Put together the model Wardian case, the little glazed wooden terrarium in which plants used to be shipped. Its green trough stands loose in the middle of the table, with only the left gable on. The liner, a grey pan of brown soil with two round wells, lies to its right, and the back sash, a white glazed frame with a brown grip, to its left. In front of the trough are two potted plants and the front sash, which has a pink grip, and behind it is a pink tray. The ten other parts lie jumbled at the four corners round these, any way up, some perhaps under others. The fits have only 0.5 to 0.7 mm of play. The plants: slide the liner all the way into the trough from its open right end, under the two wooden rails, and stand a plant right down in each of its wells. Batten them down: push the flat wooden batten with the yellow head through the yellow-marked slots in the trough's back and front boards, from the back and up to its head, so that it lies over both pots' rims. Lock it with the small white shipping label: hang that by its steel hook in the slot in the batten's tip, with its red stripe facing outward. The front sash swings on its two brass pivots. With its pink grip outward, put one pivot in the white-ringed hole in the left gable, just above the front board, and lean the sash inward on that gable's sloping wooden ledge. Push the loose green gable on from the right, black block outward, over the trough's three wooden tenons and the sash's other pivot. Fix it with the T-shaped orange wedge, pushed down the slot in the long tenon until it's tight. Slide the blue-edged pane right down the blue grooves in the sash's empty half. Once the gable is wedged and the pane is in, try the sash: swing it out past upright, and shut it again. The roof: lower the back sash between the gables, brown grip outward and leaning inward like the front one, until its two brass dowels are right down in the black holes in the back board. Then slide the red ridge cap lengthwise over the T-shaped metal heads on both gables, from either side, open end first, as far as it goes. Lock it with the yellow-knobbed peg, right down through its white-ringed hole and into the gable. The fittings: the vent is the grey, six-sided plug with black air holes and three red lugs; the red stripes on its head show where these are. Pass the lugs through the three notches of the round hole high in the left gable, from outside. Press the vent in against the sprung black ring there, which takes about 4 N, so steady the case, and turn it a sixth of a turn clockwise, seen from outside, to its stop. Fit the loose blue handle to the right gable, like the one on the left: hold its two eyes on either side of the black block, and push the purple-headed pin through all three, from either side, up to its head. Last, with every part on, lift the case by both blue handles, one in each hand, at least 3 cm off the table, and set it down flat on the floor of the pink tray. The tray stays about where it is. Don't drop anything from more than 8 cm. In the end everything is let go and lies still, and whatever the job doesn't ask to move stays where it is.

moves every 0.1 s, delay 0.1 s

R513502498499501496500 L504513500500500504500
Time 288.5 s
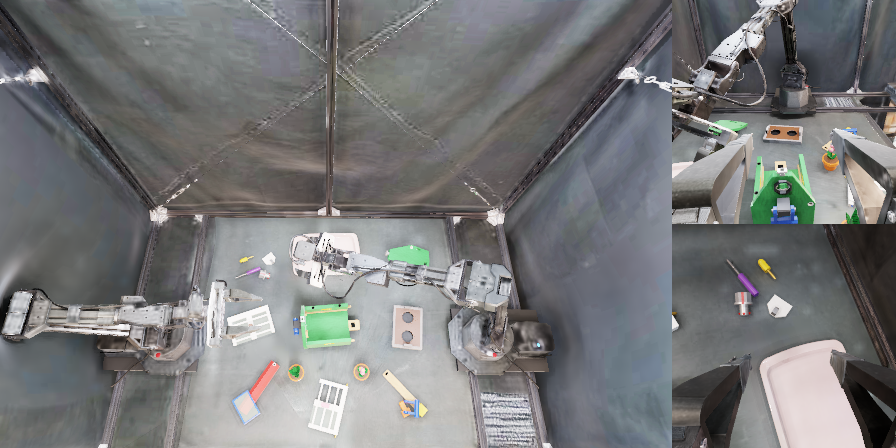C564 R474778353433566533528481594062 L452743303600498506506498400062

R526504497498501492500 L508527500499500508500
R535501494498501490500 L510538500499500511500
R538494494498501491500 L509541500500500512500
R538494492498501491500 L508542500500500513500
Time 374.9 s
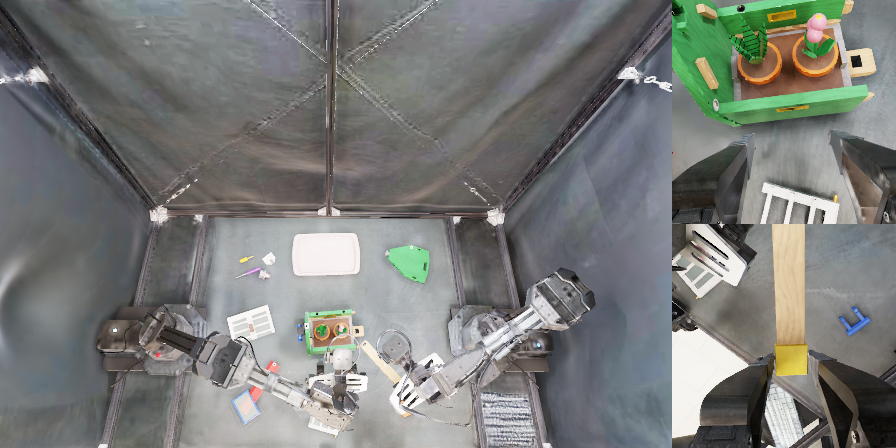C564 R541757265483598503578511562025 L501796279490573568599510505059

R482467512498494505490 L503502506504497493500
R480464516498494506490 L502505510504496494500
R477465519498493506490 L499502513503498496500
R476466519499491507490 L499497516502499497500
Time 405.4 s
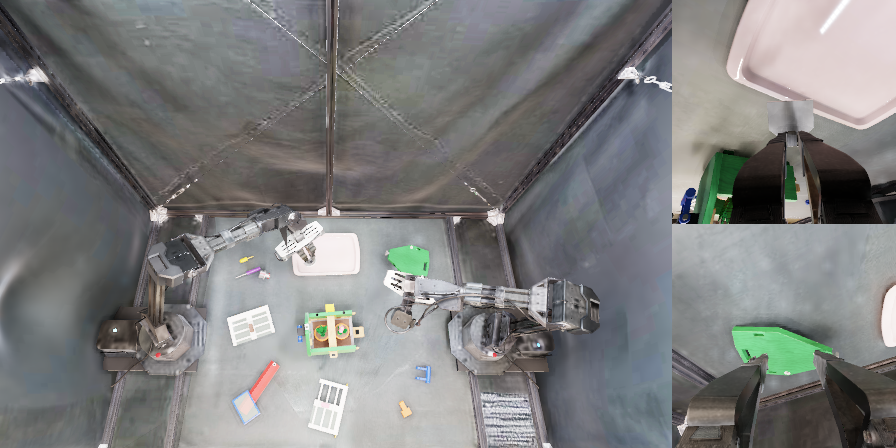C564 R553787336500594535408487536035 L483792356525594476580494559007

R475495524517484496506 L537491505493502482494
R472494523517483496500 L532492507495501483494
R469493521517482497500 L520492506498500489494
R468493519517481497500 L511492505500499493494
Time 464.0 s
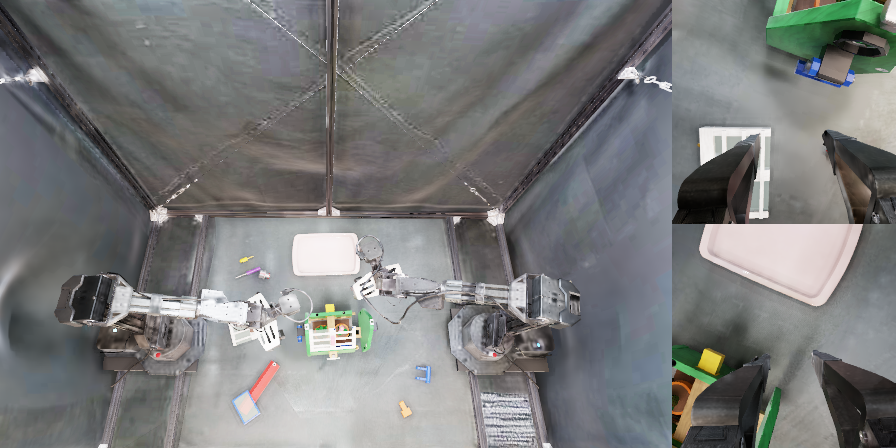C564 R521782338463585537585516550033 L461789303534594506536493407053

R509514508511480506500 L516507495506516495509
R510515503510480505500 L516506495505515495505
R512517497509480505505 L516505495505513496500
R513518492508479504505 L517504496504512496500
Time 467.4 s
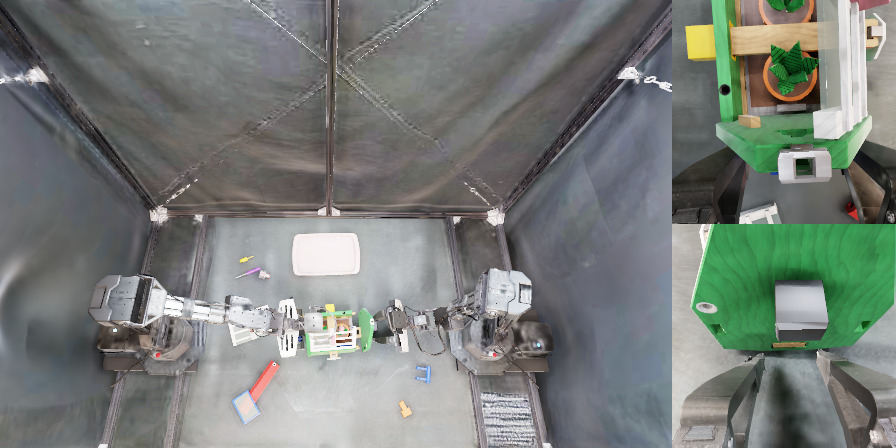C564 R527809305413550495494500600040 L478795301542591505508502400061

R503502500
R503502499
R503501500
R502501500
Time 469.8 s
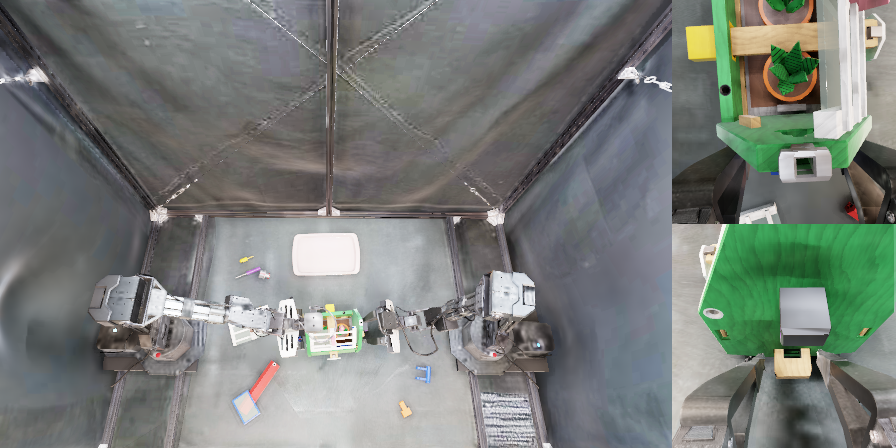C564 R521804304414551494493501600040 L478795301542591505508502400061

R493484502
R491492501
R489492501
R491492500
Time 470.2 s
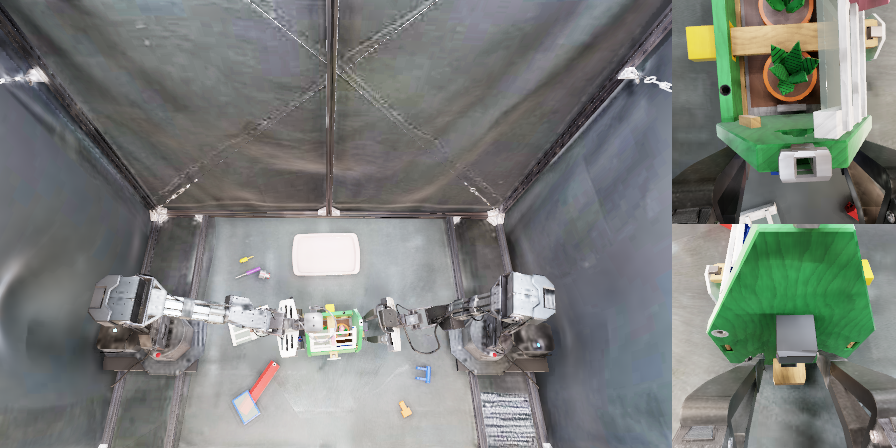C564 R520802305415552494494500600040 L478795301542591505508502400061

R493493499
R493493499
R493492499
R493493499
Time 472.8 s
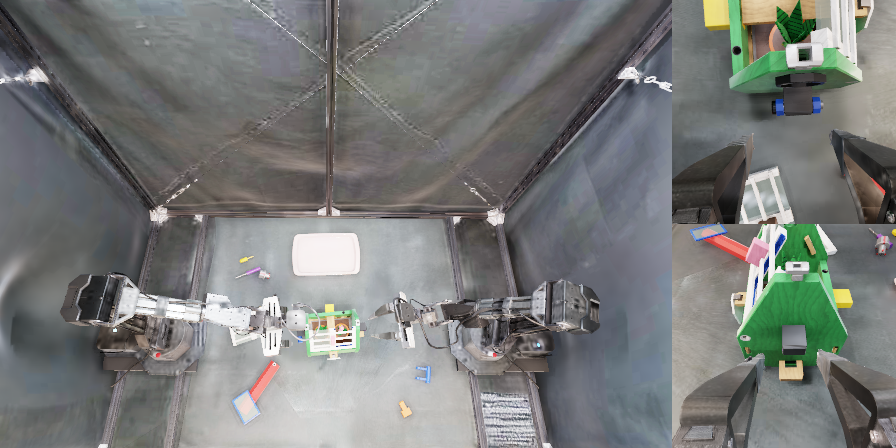C564 R528785305411545492492502600040 L465788301544589506509502400061

R506478506503504499500 L461493504500501505500
R495477500501504499500 L461493506500501506500
R486477496499504499500 L459491508500501506500
R481477492498504499500 L459490509500501506500
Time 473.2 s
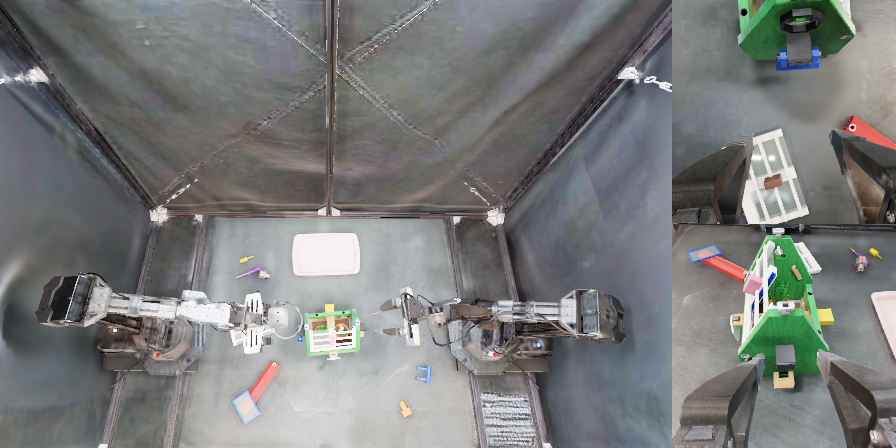C564 R527774305410543497497501600040 L454781303543590505506503400061

R481481489497504497500 L459490508500502507500
R481484487495505495500 L458489507499502507500
R484489487495504495500 L462491505499502507500
R483492481495505493500 L468494502498502507500
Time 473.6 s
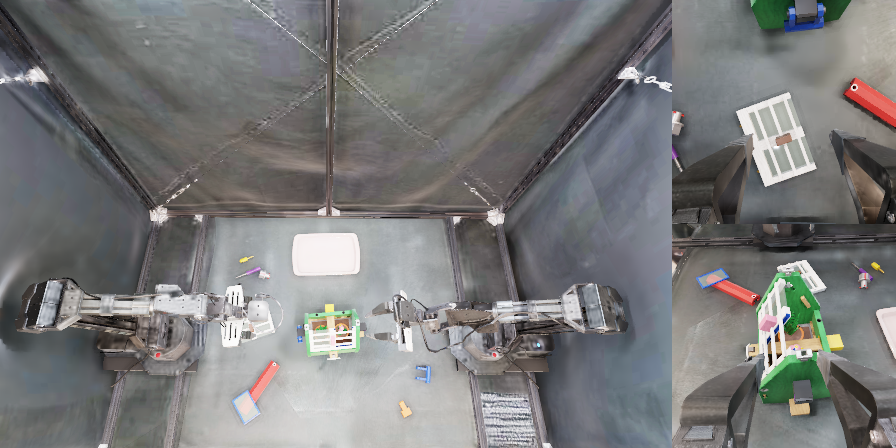C564 R521766300410543498500505600040 L443774305541591505503504400061

R481494477494507490500 L473497501498503506500
R484498479495506490500 L479500500498502506500
R486501476496508489500 L487503500499501505500
R488503472495511486500 L493506499499500504500
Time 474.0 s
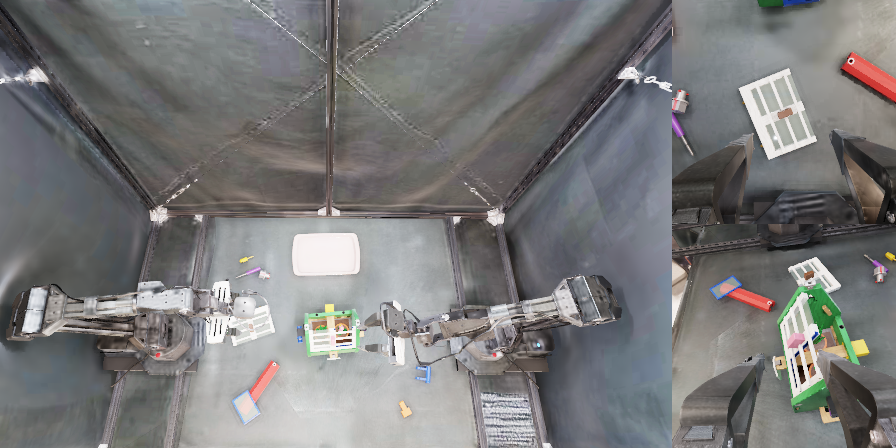C564 R515761292414550500508514599040 L436771305538592503500503400061

R491505475497509488500 L496507500499500504500
R496508473498510487500 L496507500499500504500
R499512471499513485500 L497507500499500503500
R501511476500509488500 L497507500499500503500
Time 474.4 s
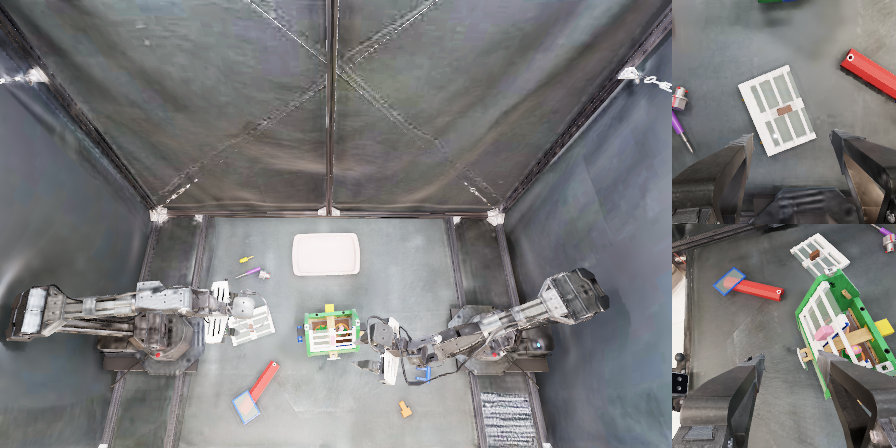C564 R513760281422562506522519596040 L435771305537593502500503400061

R506514476502510488500 L497506500
R508515475502514487500 L497506499
R508514479502511489500 L498504499
R512515478504511490500 L498503500
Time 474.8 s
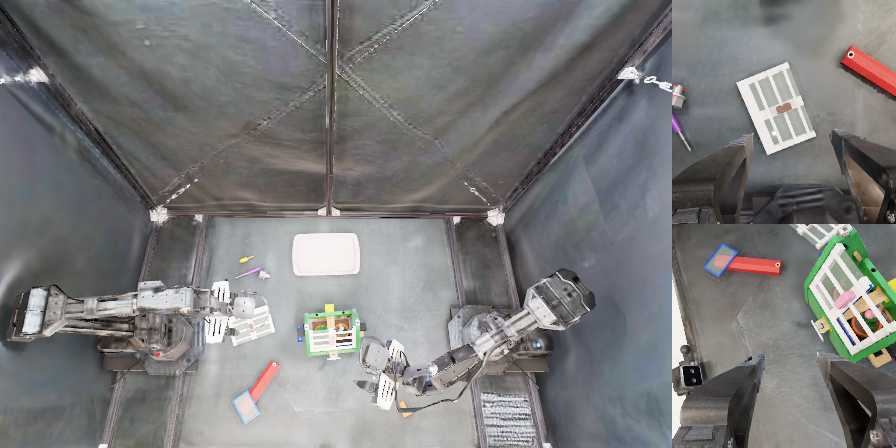C564 R515763269433573514538516591040 L435772305536593502500502400061

R515517477505514490500
R514516481505512491500
R517516480506512493500
R519518481507515494500
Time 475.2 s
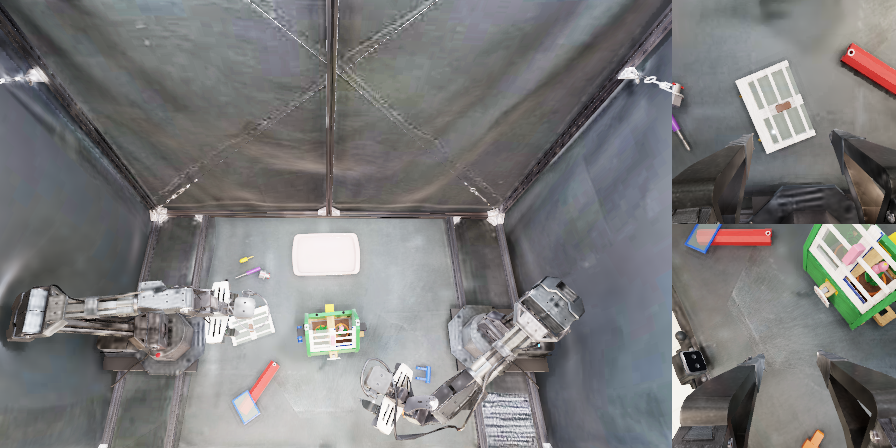C564 R520767261444579525553511584040 L434772305535594502500502400061

R519517482508513495500
R521518482508512496500
R522521484509514497500
R523522484509513497500
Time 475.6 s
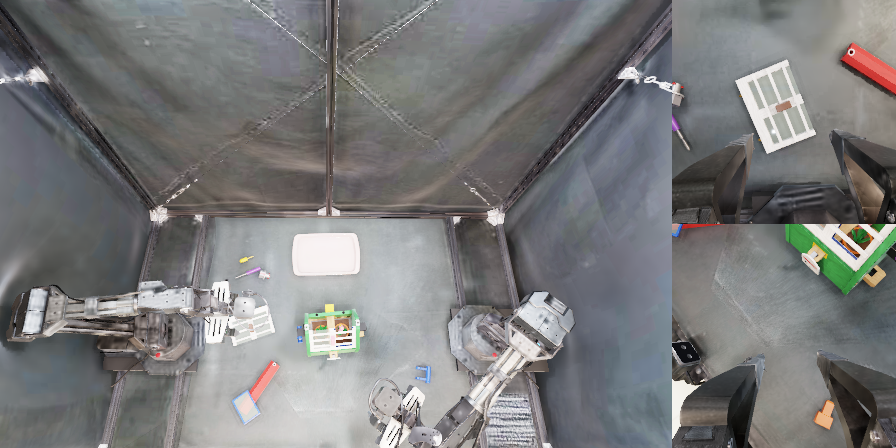C564 R528773252453579538566503575040 L434772305535594502500502400061

R525524484510512499500
R526525486510513501500
R528526487510513501500
R518518493508508501500
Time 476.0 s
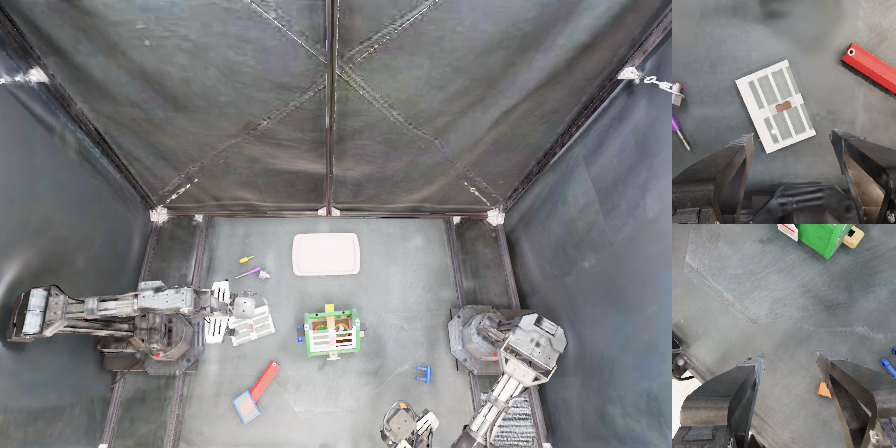C564 R537781245459576551577498564040 L434772305535594502500502400061

R519519496508508502500
R521524497509510503500
R527528495511511504500
R519520498509507503500
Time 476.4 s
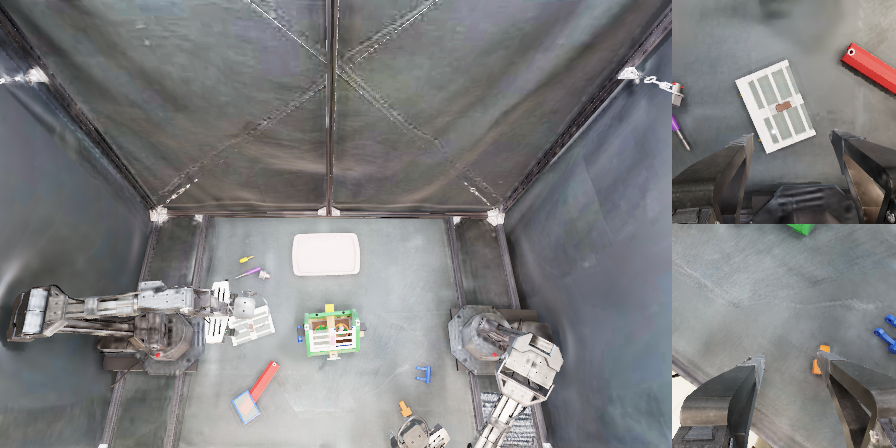C564 R545789241463571560584498555040 L434772305535594502500502400061

R518520502509506503500
R517522504508507505500
R518523504509506505500
R516519505508505504500
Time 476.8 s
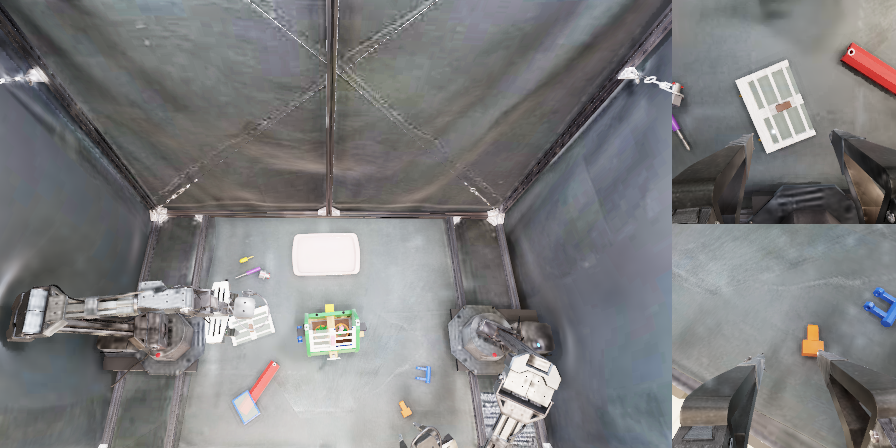C564 R551796239464565567588499548040 L434772305535594502500502400061

R513515506507504503500
R509513509507503502500
R506511511506503502500
R504510512506503502500
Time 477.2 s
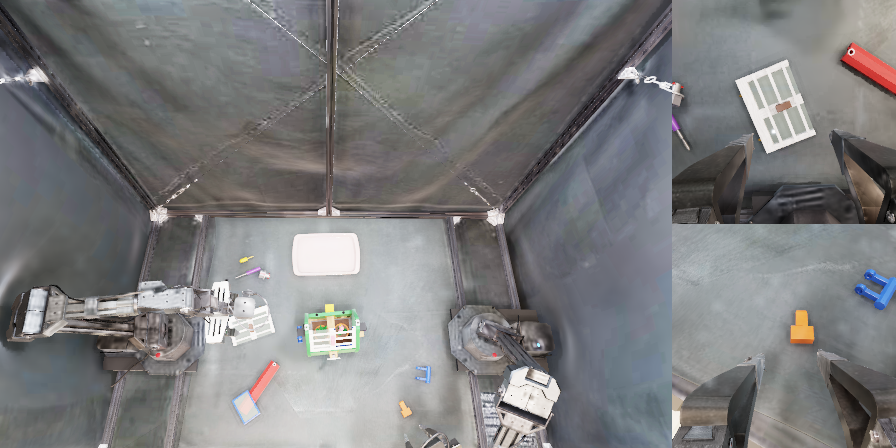C564 R555800239464562570589501545040 L434772305535594502500502400061

R505509513506502501500
R505508513506501501500
R505508513506501501500
R504508513506502501500
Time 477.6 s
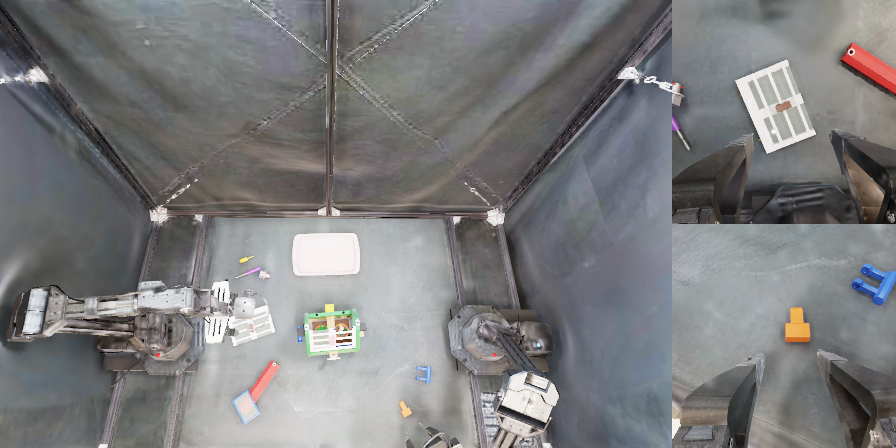C564 R556803240465561571590502543040 L434772305535594502500502400061

R502506511505501500500
R501503510505501500500
R501502510504501500500
R502501510504500500500
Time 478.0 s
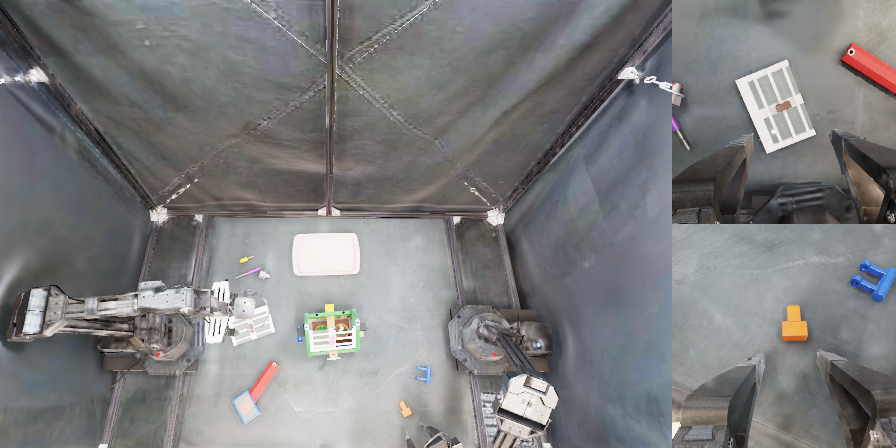C564 R556805240465560572591502542040 L434772305535594502500502400061

R501501510505500500500
R501500510505501500500
R500499508504501500500
R500500505
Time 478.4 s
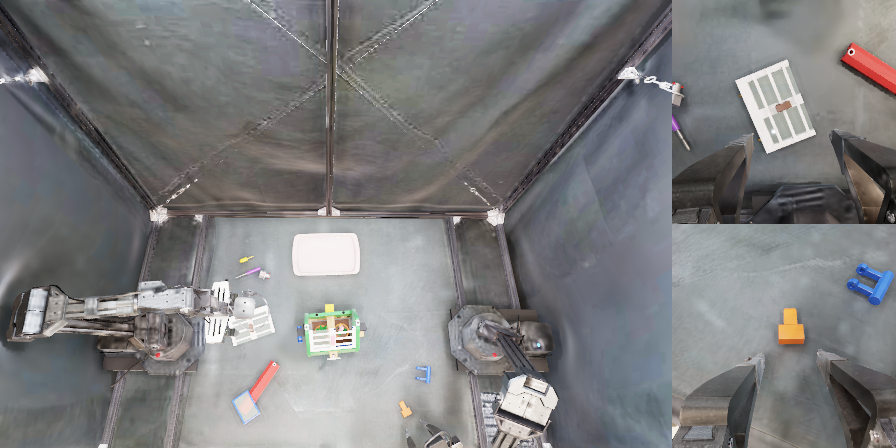C564 R557805242465558574591501542040 L434772305535594502500502400061

R500500503
R499500503
hold
hold
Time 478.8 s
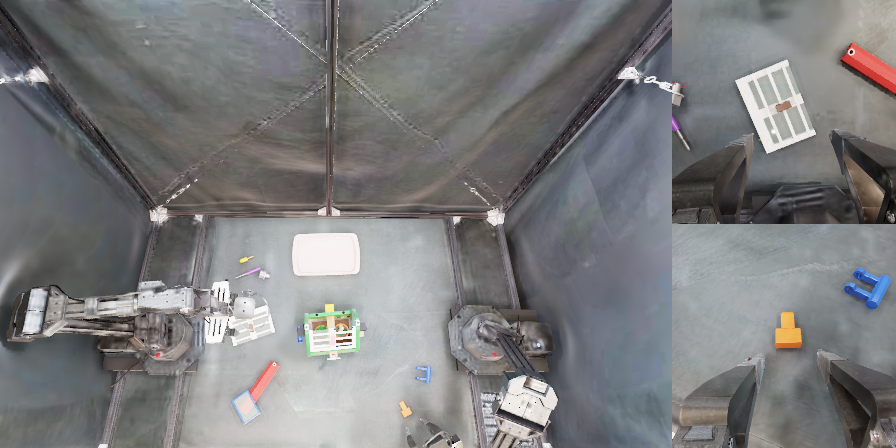C564 R557805242465557575591500542040 L434772305535594502500502400061

hold
R498504505
R495507510
R493510513
R493510513
R494508510
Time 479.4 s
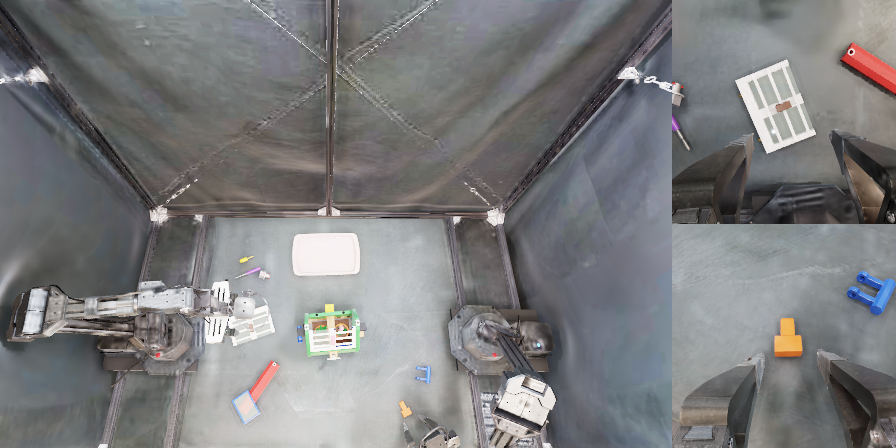C564 R555807246465556575591500542040 L434772305535594502500502400061

R496507508
R497504505
R497504504
R497505505
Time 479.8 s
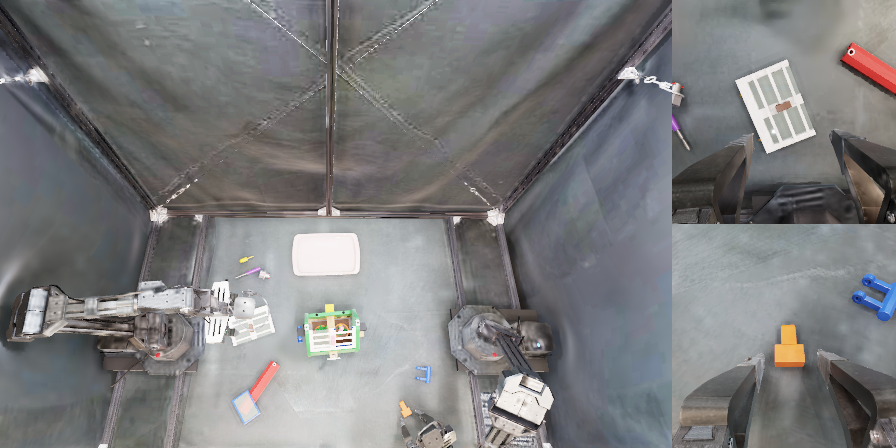C564 R554809248465556575591500542040 L434772305535594502500502400061

R497506507
R496506507
R498504505
R499503502
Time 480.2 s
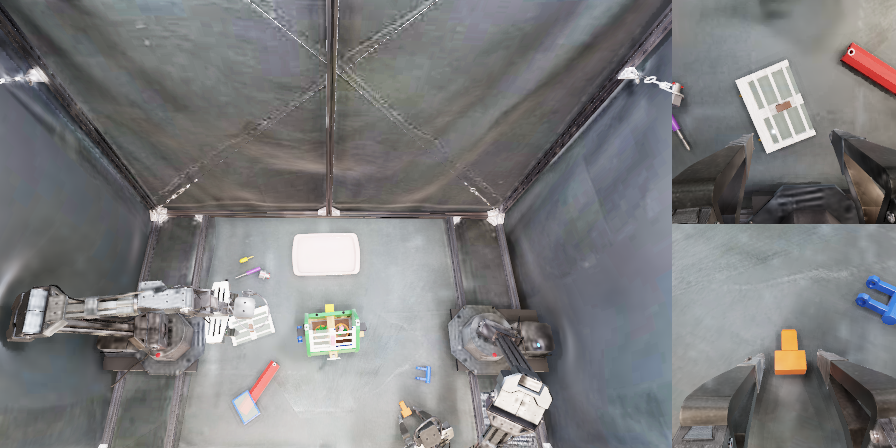C564 R553810250465556575591500542040 L434772305535594502500502400061

hold
hold
hold
R499501500499501500460
R499500500499501500460
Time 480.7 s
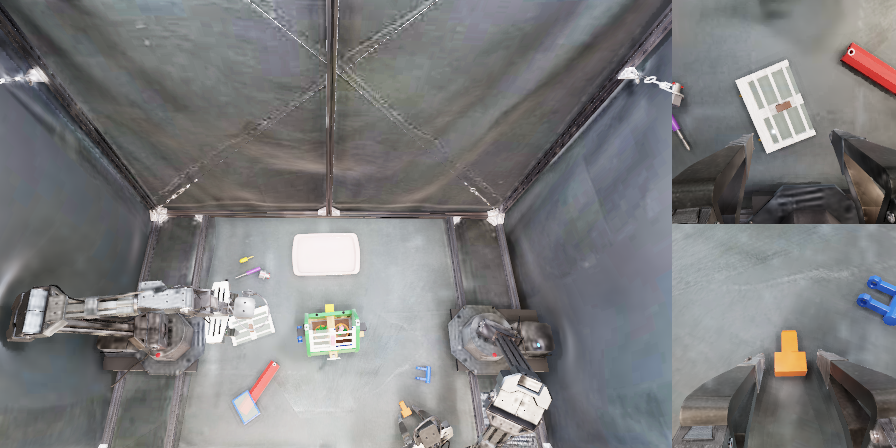C564 R553811250465557575591500542026 L434772305535594502500502400061

R500500500500500500474
R500500500500501500477
R500500500500500500477
R500500500499500500477
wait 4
R500491500 L509492500500502501500
R500481500 L517484500500505501500
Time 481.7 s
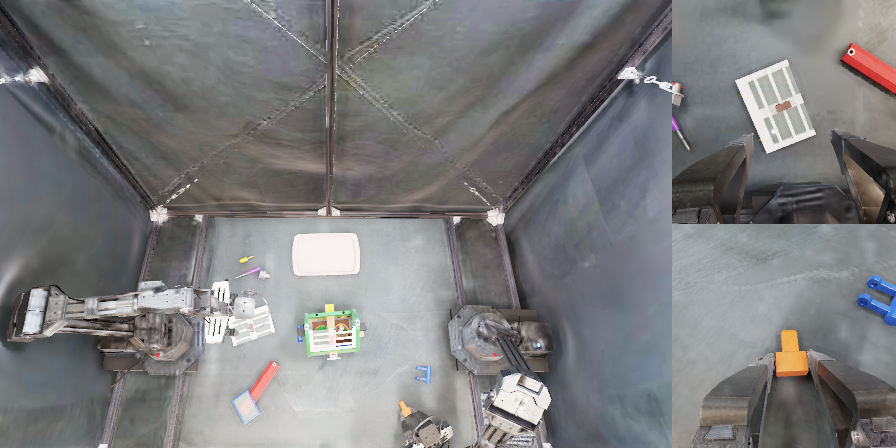C564 R553811250465557575591500542025 L435772305534594501500502400061

R498475502498503499490 L528477500500507500500
R496473505497505499490 L535475500499509499500
R495474506495506500490 L538475501499509499500
R496481503496503500490 L526482501499505499500
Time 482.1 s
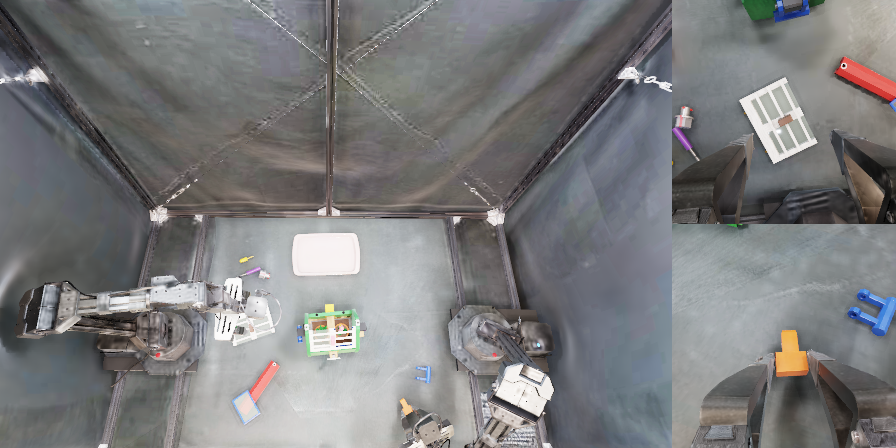C564 R552804252470560575593501537025 L445765306533594498489501401061

R496481505495505500490 L528484501499506498500
R496479509493507499490 L534484501499508498500
R495476513491509499490 L541483502499510498500
R496482510494506499490 L529486501499507498500
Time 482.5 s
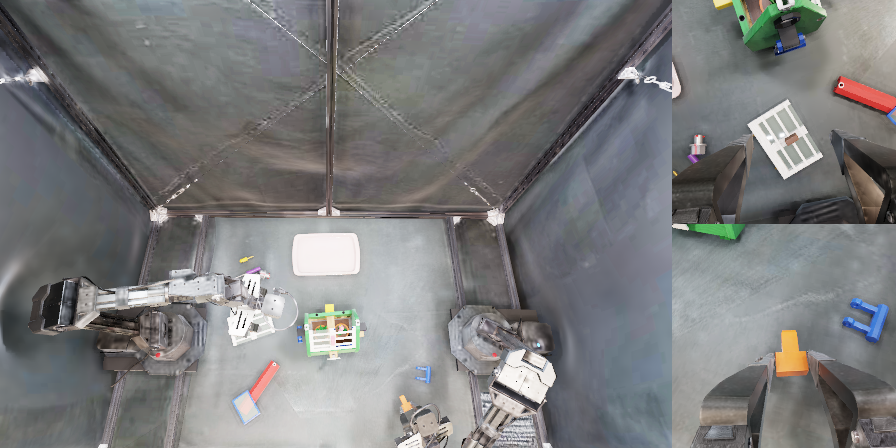C564 R551798255476566572596503529025 L456762307532594494479500402061

R497485509494506500490 L530489502499507498500
R497484510492507500490 L535490502499508498500
R496482513490509500490 L542489503499510497500
R496487510493507500490 L530491502499507497500
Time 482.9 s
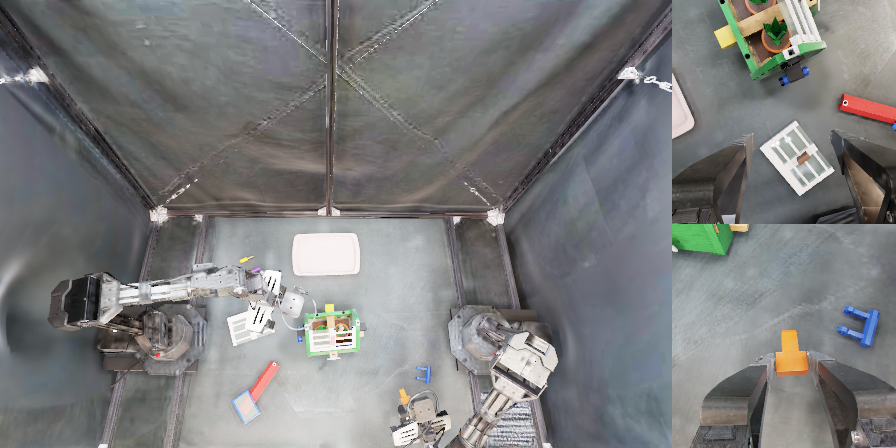C564 R550794259483572567598505519025 L467760308532594490470500405061

R497489508493506500490 L531494502499507497500
R498489509492507500490 L536496503499508497500
R497487511490508500490 L542498504499509497500
R497490509493506500490 L529495503499506497500
